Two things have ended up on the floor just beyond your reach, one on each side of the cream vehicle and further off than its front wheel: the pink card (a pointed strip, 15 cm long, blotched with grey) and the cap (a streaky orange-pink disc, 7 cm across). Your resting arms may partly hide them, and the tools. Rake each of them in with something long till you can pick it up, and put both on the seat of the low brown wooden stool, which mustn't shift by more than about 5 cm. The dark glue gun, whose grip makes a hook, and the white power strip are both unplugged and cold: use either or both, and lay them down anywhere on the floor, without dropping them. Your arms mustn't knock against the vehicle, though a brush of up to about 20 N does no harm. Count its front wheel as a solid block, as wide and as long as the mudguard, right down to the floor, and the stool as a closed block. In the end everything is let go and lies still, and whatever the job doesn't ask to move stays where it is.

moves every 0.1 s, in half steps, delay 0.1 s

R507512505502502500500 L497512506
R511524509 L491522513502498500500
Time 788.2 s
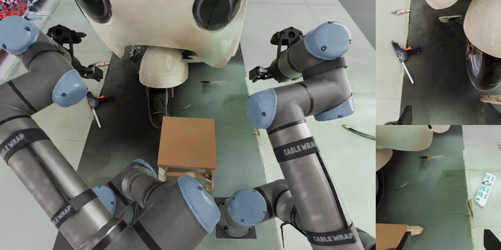C556 R570628385498586551600502501087 L416631385499588548600500501087

R528560523506508499500 L479556532504492500500
R544590534508512499500 L469586549506488499500
R563632550512518499500 L455624569510484501500
R578662560514524499500 L444656584512480501500
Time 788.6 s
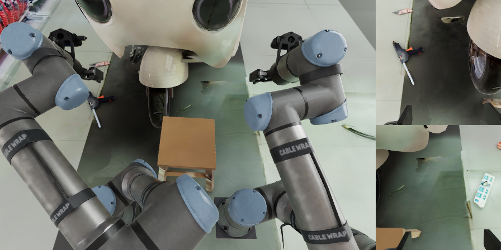C556 R573634388499585552600502498087 L414636389498587549600500504087

R589686569516526498500 L437678591514476501500
R598698573518528496500 L433692595514474501500
R602706572518528496500 L431700591514474503500
R604708572518530496500 L431706589514474503500
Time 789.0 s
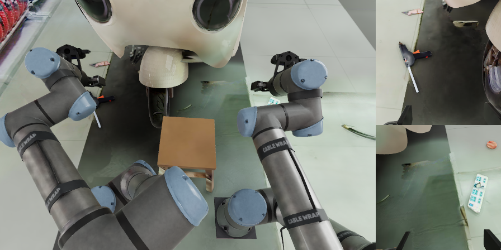C556 R583655396506582557599501488087 L406656399493584554599500513087

R602706570518530496500 L430706581516474502500
R601706568518530494500 L431706575516474502500
R599702566518528494500 L430704563516474502500
R599700566518528494500 L431702553515474505500
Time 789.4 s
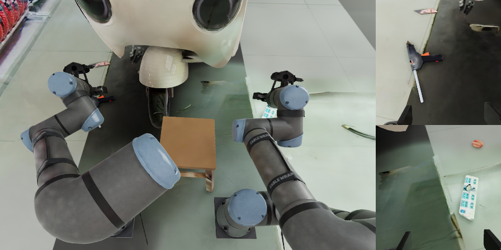C556 R595679406514577562597501476087 L397681410486580558597500524087

R599702566518528494500 L432700539515474505500
R601704566517528492500 L432700527515474505500
R601706566517528492500 L433700515515474505500
R601708566515528492500 L432700507515474505500
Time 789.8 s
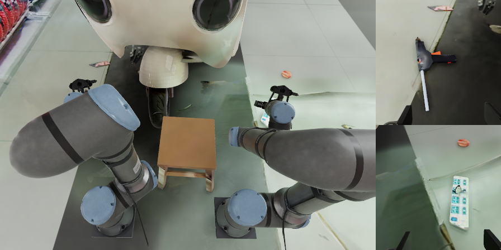C556 R605700414522572565594501467087 L389702416479577560594500533087

R593706563515526492500 L436700504513476505500
R585702562513524493500 L440702506511478505500
R570698555510518495500 L451696509509482505500
R557692549508514495500 L457690514506486503500
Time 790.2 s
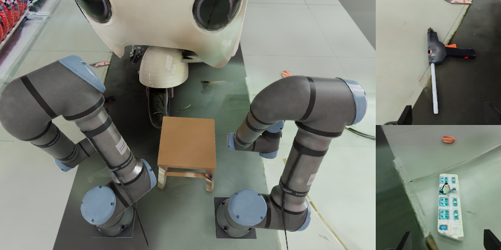C556 R618728423533567567590500455087 L380729417470573562590500544087

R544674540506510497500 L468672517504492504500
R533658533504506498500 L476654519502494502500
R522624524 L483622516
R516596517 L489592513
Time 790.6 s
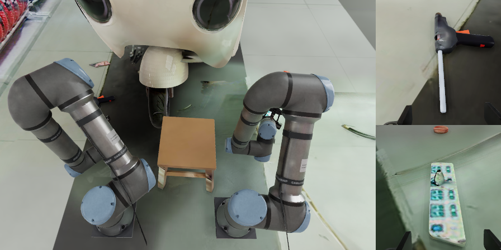C556 R623749429537565567587500451087 L375750419466571562588500548087

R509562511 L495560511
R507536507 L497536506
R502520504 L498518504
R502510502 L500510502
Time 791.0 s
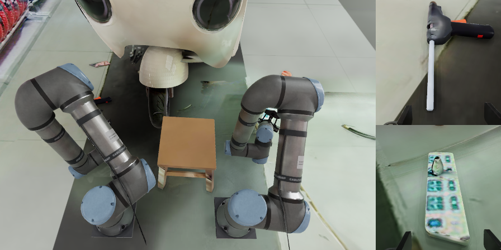C556 R625758430538564567587500451087 L374759421466571562588500548087

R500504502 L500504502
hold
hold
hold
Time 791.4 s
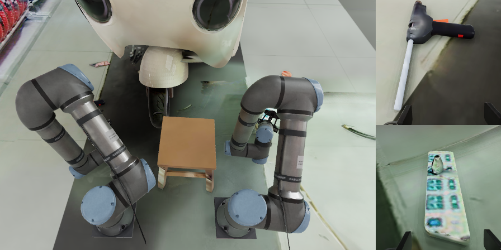C556 R625758430538564567587500451087 L374759421466571562588500548087

hold
R507506511 L490502497
R514512523 L479502492
R524522540 L452500483500502500500
R531528553 L429500473
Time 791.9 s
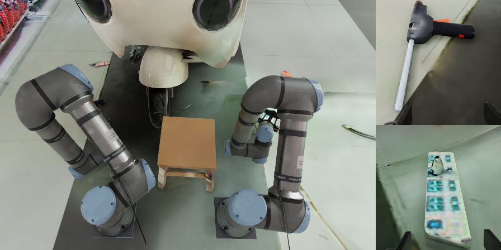C556 R626759432538564567587500451087 L373760420466571562588500548087

R532534555 L415504474500504500500
R531538553 L407508477
R524538542 L419518496500504500460
R519538532 L435528513500502500460
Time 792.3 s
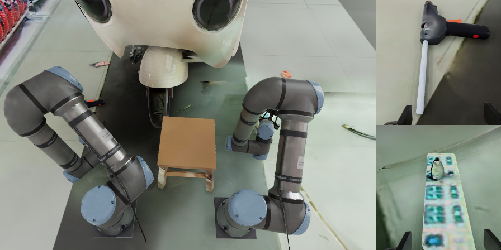C556 R629762437538564567587500451087 L366760418467571562588500547087

R512528521 L454536523500502500460
R507518513 L467540527
R505510506500500500460 L478538524500500500470
R502506504500500500460 L484536522500500500485
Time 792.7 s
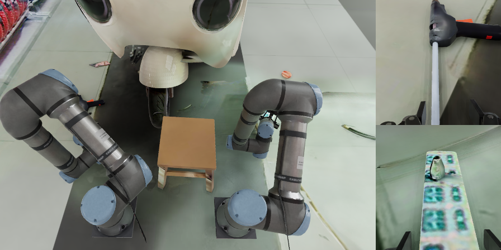C556 R631766441538564567587500451087 L358764420467571562589500547052

R502504500500500500460 L491526515500500500494
L495518509500500500494
R500502500500500500460 L498510504500500500460
R500502500500500500460 L500506502500500500460
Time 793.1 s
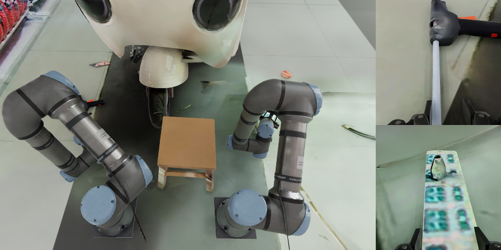C556 R631767441538564567587500451067 L356767422467571562589500547042

R500502500500500500460 L500502500500500500460
R500500500500500500460
R500502500 L500500500500500500474
L500500500500500500489
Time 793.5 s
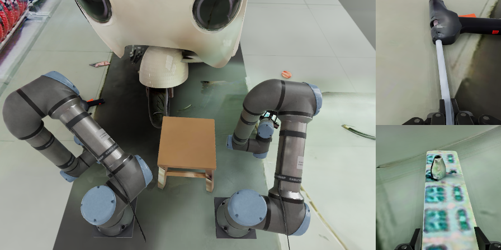C556 R631767441538564567587500451067 L356768422467571562588500547010

L500500500500500500490
L500500500500500500490
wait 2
R500488498 L500488502
R500474498 L499476506
R500442500 L491456531
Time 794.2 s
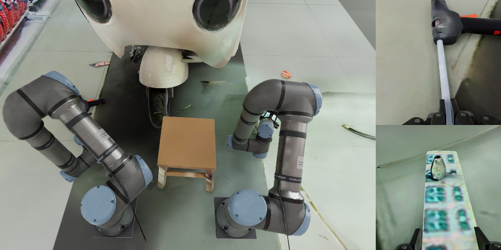C556 R631766441538564567587500451067 L356768422467571562588500547010

R502410504 L486438558
R509392527500506500490 L475436593
R515384551500512500490 L468438622
R527396594498524500490 L462444643502498500490
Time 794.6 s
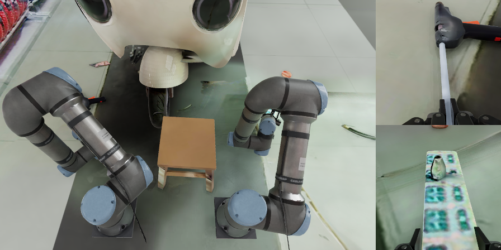C556 R632758442538564566587500450067 L355762428467571562588500547010

R535410633498534500490 L459448655
R545424666498540502490 L458452663
R549436688500542502490 L456456665
R552452702500536502490 L456460667
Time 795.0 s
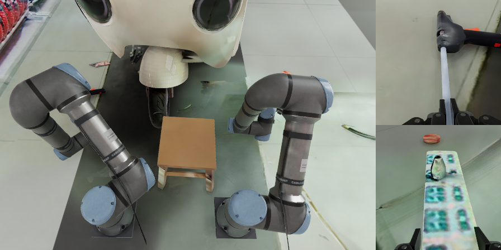C556 R635749453544565562581499442067 L351757443467571562588500547010

R553464710500528500490 L456464667500498500490
R553486712498516500490 L457474669
R554500714498506500490 L457480669
R553514712498494502490 L457484669
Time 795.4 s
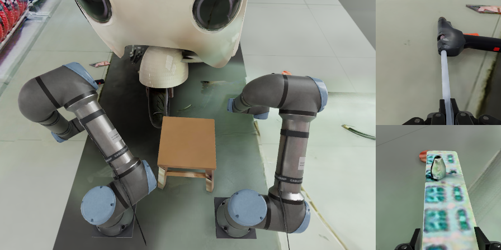C556 R642744481552566554572500431067 L345752466466571562588500548010

R555526712498488502490 L457486669500498500490
R553534704498480502490 L457490669
R552538698498476502490 L457492669
R545538672500476500490 L458494667500496500490
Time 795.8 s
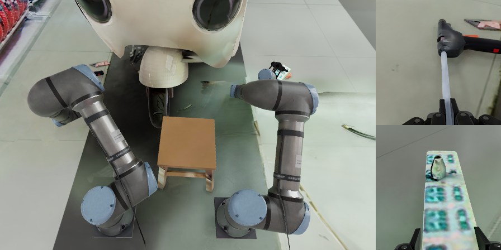C556 R648746507550567556575500434067 L339751486466571562588500548010

R539536651500476500490 L458496667
R529528614500482500490 L458500667
R523522584500486500490 L458502665
R515514553500490500490 L461502653
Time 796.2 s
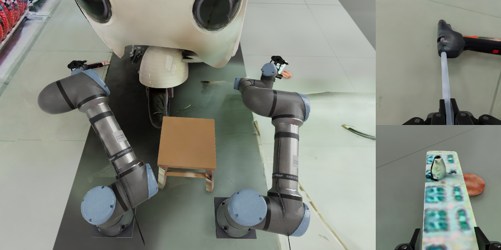C556 R653751526544567560581500441067 L334751506465571562587500549010

R509508531 L466502638
R506504516 L473502607
R503500508 L480502580
R502500504 L487502552
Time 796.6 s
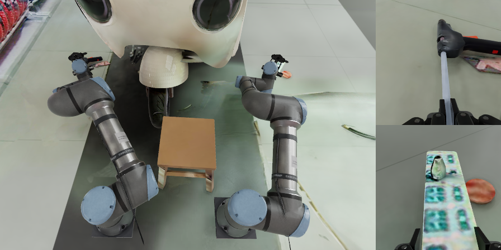C556 R654752531542567561583500444067 L330751523465571561587500550010

L493502529
L495502515
L499500506
hold
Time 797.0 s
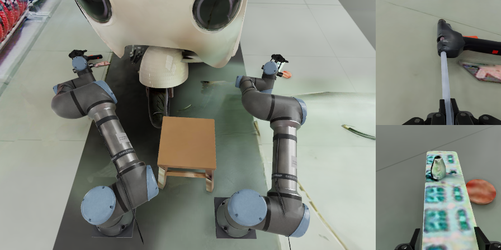C556 R654752531542567561583500444067 L328751528465571561587500550010

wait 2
R502508504 L492510503
R507516507 L486520505500502500490
R509536511 L477546510500504500490
R512554515 L469568511500508500490
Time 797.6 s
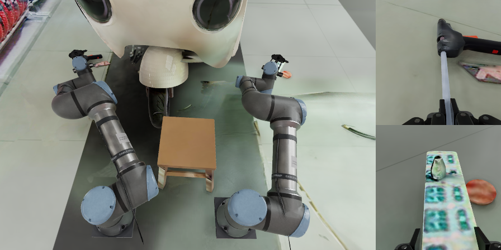C556 R655753531542567562583500444067 L328751528465571561587500550010

R509564513 L471580509500508500490
R509568511 L475586509500506500490
R505560508 L482574504
R502550504 L490564501
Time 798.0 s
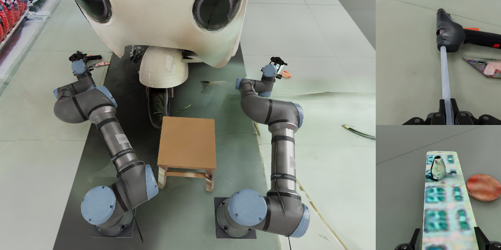C556 R656759533542567562583500444067 L325759530467571563588500547010

R502534502 L494544499
R500520500 L496528498
R502512498500504500490 L498514496500504500490
R506506495 L500506496500506500490
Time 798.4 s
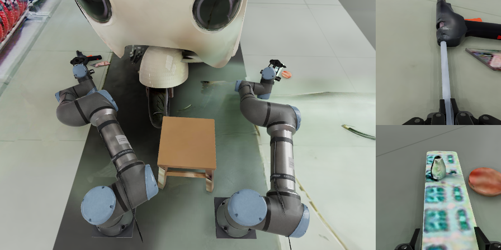C556 R656765533542567562583500444067 L324766530467571563589500546010

R511504489500512500490 L501504490500514500490
R519502484500518500490 L503502486500522500490
R528502475500528500490 L502498478500532500490
R533502467500534500490 L503494472500540500490
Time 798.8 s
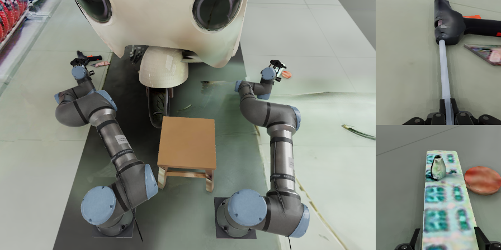C556 R658765532544567560580500441067 L324768529470571564591500542010

R544500457500544500490 L502494464500546500490
R551496451500550500490 L500494458500548500490
R559494444500556500490 L497494450500550500490
R562494439500558500490 L495494446500550500490
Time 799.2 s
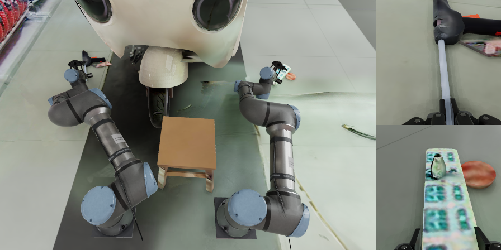C556 R663766527554567551569500428067 L325768525482571568597500525010

R566494433500560500490 L490494439500550500490
R567494431500560500490 L487494435502550500490
R569492427500558500490 L483494431502550500490
R571490423500558498490 L479494430502548500490
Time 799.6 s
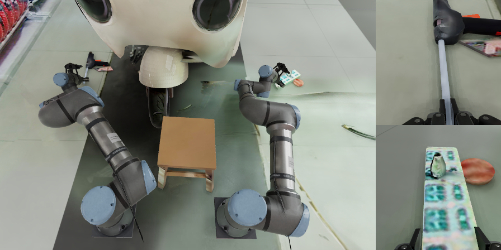C556 R671766520564568537550500413067 L324768518497571570600500504010

R570490419500556498490 L477494428502548500490
R570490415502554498490 L475494428502546500490
R565490411502552498490 L473494430502544500490
R563490405502550498490 L471494431500542500490
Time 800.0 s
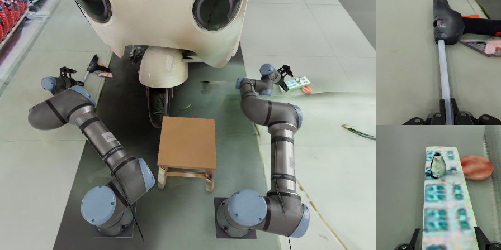C556 R679766510571567520528499404067 L322768510511571569599500484010

R556494400500550500490 L471494435500540500490
R552494396500548500490 L471494435500538500490
R546494393500548500490 L472494437502536500490
R541494389500546498490 L472494439502536500490
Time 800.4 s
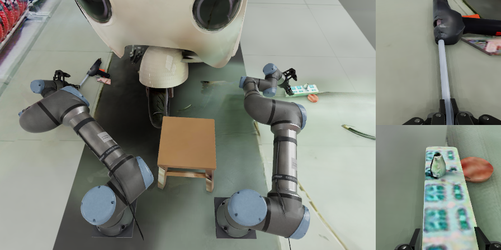C556 R686766498574567506508500400067 L318768502523571566595499468010

R535494386500546498490 L472494441502534500490
R529494385500546498490 L472492442502534500490
R523494385500544498490 L472492442502532500490
R516494384500544500490 L472492444502532500490
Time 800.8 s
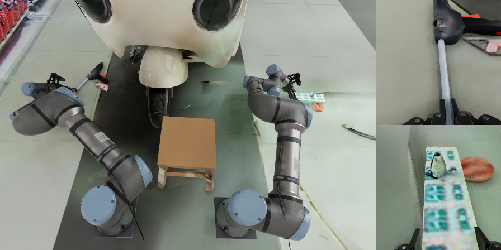C556 R690766485574567491489500401067 L316768495533571562589499454010

R512494394500540500490 L475492454500526502490
R508494403500536500490 L480492462500522502490
R506494423500528498490 L485494475500514502490
R504494441500522498490 L490494483500510500490
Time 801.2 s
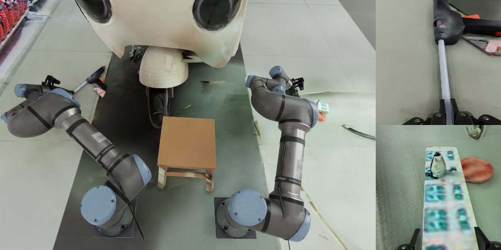C556 R692766472571567479472500404067 L313768489540571558583499444010

R502494462500514498490 L493494491
R502494478500508500490 L495494494
R501494488 L496496498
R499496494
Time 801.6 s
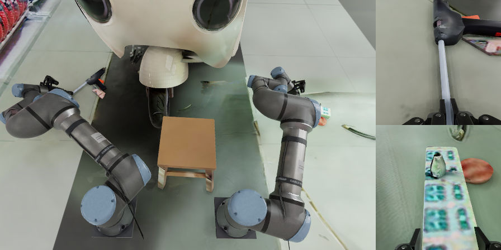C556 R692766467570567474465500406067 L312767488541571557581499442010

R500496496
R500496498
R500496498
R500496500
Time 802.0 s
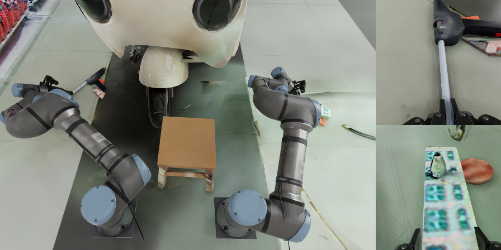C556 R692766466569567474465500406067 L312767488542571557581499442010

R499496510 L499500506502490500490
R500496520 L497500514500482500490
R500498542 L499502526500468500490
R500502560 L498500536500456502490
R498504560 L500498538500456502490
R497502555 L500496536500460502490
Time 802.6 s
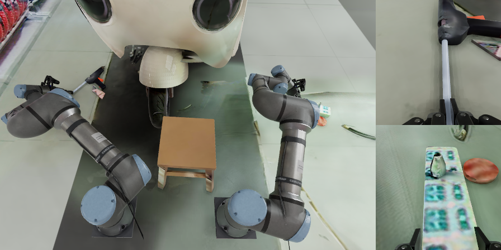C556 R693765470569567474465500406067 L311768490535571561587499451010

R496502539500500498520 L501494526500472500540
R496500524500500498520 L502494516500482500540
R497500512500500500520 L501494510500490500540
R499500506500500500520 L501494506500494500540
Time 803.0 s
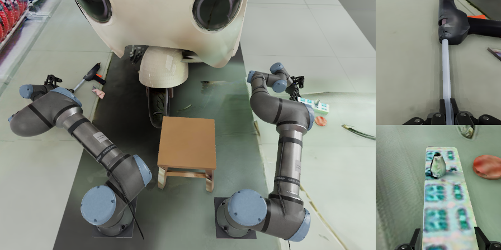C556 R693765475569567474465500406067 L311768493527571565593499463010

R498500504500500500520 L500496504500498502535
R498502500500500500506 L500496502500498502520
R498488500 L502482502500500502507
R498474500 L502468502500500500507
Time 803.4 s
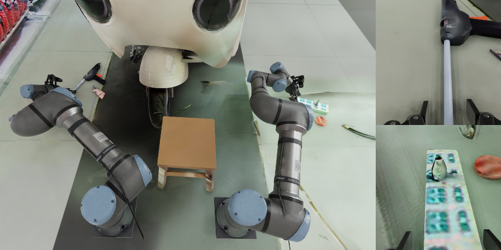C556 R693765476569567474465500407087 L311768494525571566594499465050

R498438498 L508438501498494502500
R498402498 L514412503494490503500
R507388487501490508500 L532414501484472506506
R514386479503482514500 L550422501475458509506
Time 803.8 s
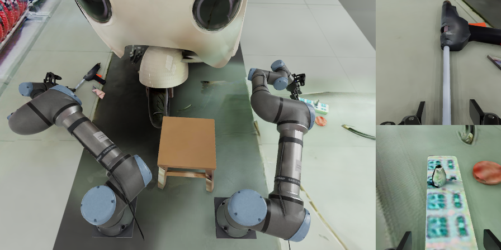C556 R693759476569567474465500406087 L312762494524572566594499467057

R528412457507464527500 L570446501463440508506
R542438439510450539500 L584466500456428506506
R551464425509438549500 L592480499450420505500
R558480414508430556500 L596488498450416501500
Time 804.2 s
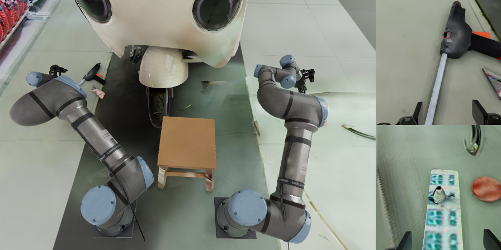C556 R696749472565575483476499403087 L319756494508581558599499488063

R561488407504424558500 L600490496447414497500
R561492405500422560500 L602492496447414493500
R563494403496420561500 L604492494448414487500
R563496403492420561500 L604492496450414485500
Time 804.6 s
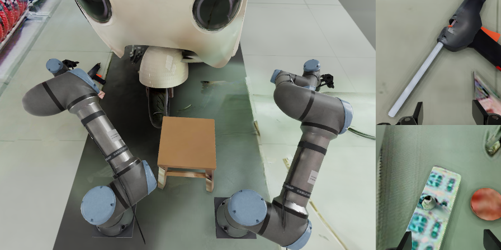C556 R703747462546589501506498400087 L331756493493592539597498523063

R562496401486420560500 L606490495452414479500
R562494401482422558500 L606492497453414477500
R559506408479428554500 L600512496457422474500
R553524410477432549500 L592532495463428474500
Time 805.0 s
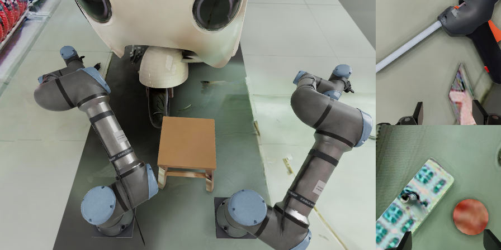C556 R711747450521597507539498408087 L343755493491598516583498556063

R541554430480448538500 L570558497472446479500
R529578447485462528500 L552580497480460484500
R517596466490476517500 L532578499489476491500
R508604481495486511500 L520570500493486495500
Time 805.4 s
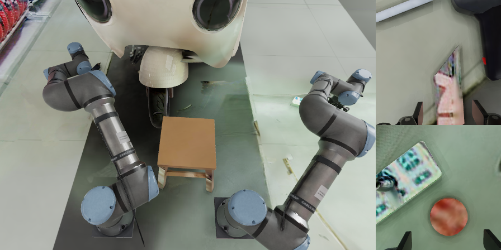C556 R717752441503600502560499420087 L352760493499600502566500575063

R503592490496492504500 L512548499498494498500
R501576494 L508530499
R500552496 L504516502
R500532498 L504510500
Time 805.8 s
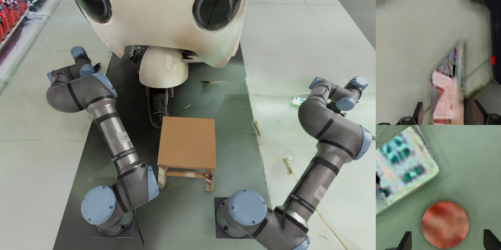C556 R717763440500600500563500422087 L354767493500600500563500578063

R500518498 L504506500
R500510498 L504504500
R500506498 L502504500
R500504498
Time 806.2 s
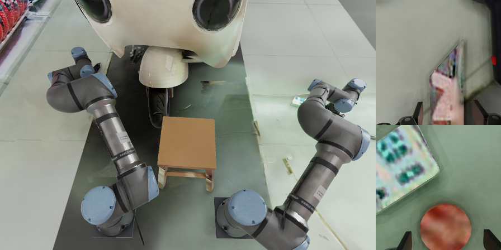C556 R717765439500600500563500423087 L354768493500600500563500578063

hold
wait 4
R498506500 L504506500
R498510500 L504512498
R498518502 L504516496
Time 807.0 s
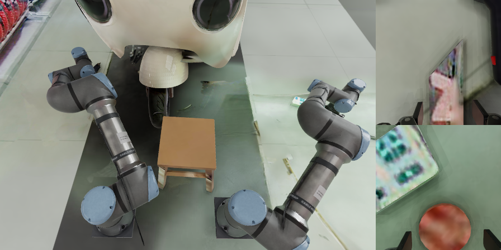C556 R718766439500600500563500423087 L354768493500600500563500578063

R498524502 L503520494
R498526502 L502516496
R498524504 L500512496
R498516504 L500508498500498500492
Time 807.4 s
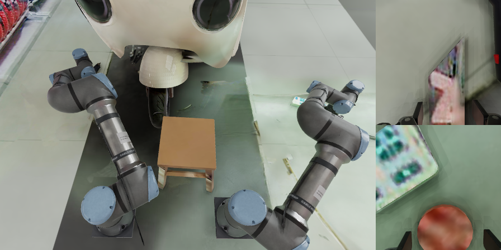C556 R717769439500600499563499423087 L354770492500600500563500578063

R498510504 L500504498500498500492
R500504504500500500460 L500502498500498500484
R500500504500500500460 L500500498498500500484
R500498504500500500460 L500500498498500500460
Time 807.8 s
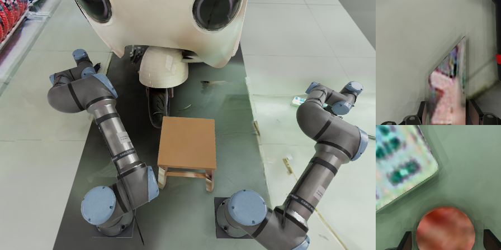C556 R717771439500600499563499423087 L354771492500600500563500578055

R498498504 L500500500498500500460
R498498504502500500460 L500500500500500500460
R498498504502500500460 L498498500500500500460
R498498504502500500460 L498498500500500500460
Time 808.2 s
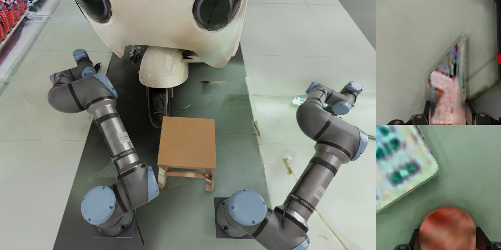C556 R717771439500600499563499423069 L354771492500600500563500578044

R498498502500500500460 L498498500500500500460
L498498500500500498460
R498498502
hold
hold
